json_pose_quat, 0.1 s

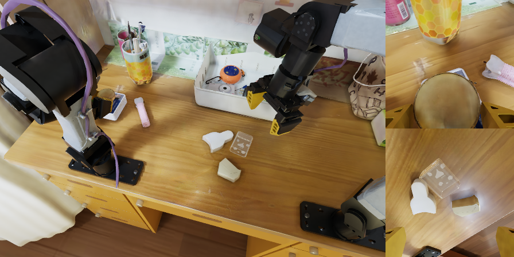R 159 -72 151, -13 14 -98, -78 -63 1, 75. L 182 396 66, 83 -29 -48, -34 -94 -3, 54. Camera -198 20 560, 56 13 -82, 25 -97 1
{"right": {"position": [0.159, -0.072, 0.151], "rotation": [0.034, -0.899, 0.428, 0.087], "gripper": 0.075}, "left": {"position": [0.182, 0.396, 0.066], "rotation": [0.076, 0.847, -0.157, 0.502], "gripper": 0.054}}

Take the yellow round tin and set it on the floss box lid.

{"left": {"position": [0.181, 0.390, 0.064], "rotation": [0.093, 0.845, -0.147, 0.505], "gripper": 0.014}}
